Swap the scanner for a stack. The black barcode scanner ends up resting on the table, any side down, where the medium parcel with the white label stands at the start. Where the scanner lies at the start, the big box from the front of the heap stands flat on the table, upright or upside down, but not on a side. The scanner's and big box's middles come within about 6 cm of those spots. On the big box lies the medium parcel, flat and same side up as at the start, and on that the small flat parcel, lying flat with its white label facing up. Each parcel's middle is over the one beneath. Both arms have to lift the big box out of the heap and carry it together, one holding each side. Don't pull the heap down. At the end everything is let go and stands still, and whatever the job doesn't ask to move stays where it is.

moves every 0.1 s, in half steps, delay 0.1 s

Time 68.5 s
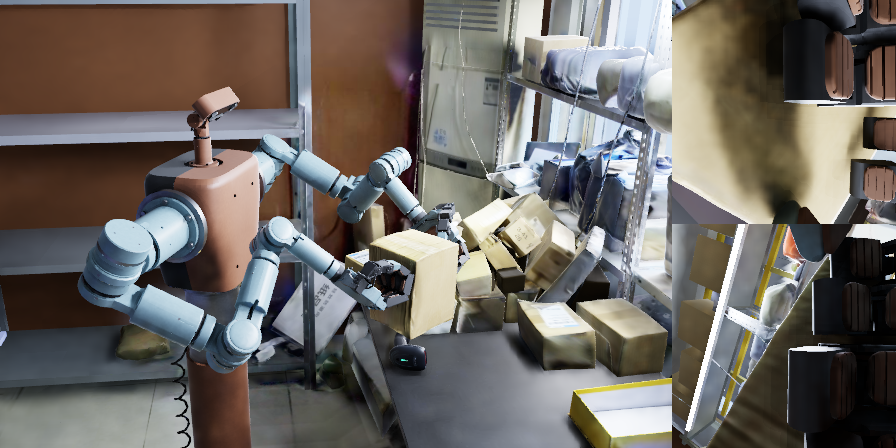C521 R535655587565433536441426469000e450677547 L562661622465494407539590480037e509664713 E500550

R509514487500496500500e486518494 L501514489500498500500
R510516485e483522490 L502518487500496500500e486514481
R510520483502496499500 L500518485500496500500e483516478
R507514488 L499514488
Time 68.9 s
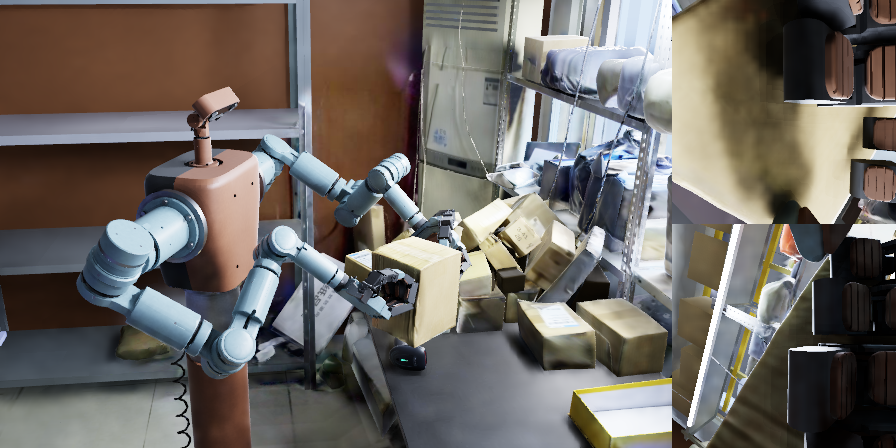C521 R537658584564433538442426468000e448680544 L563664620468494406539590481037e507666710 E500550

R509514487502498499500 L501514489500498500500
R511518487502496499500 L502518487500496500500
R512520482500496500500 L502518485500496500500
R509514487 L501514489
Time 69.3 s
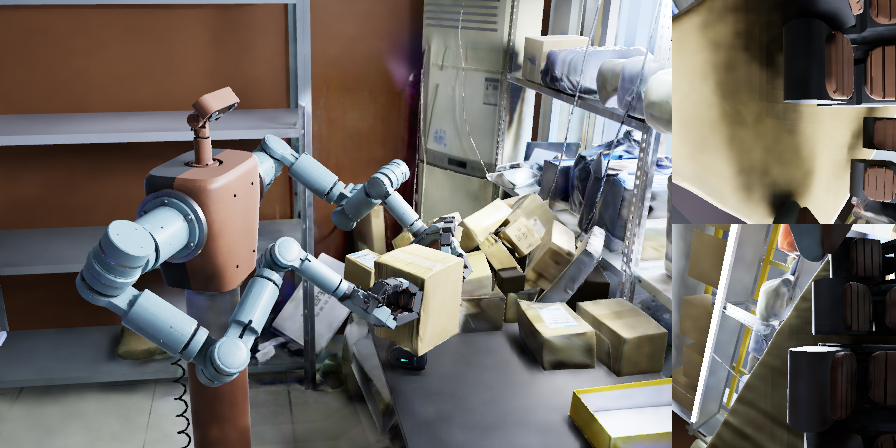C521 R539662581563433540442426465000e445682540 L564668617471494405540590482037e505667707 E500550

R509514487500496500500 L501514489500498500500
R510516485 L502518487500496500500
R510518483502496499500 L500518485500496500500
R509514487 L499514490
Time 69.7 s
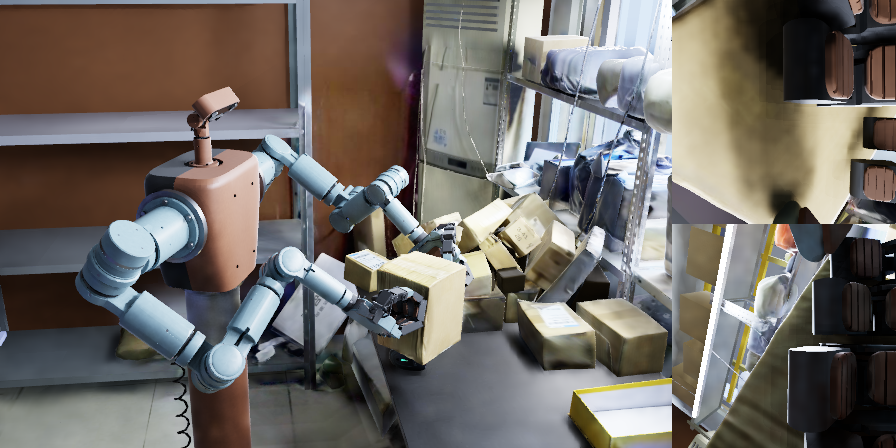C521 R541666578561433542443426464000e443684536 L565672615474494404541590484037e503668705 E500550

R509514487500496500500 L501514489500498500500
R511516487 L502518487500496500500
R512518482500496500500 L502518485500496500500
R507514488 L501514489
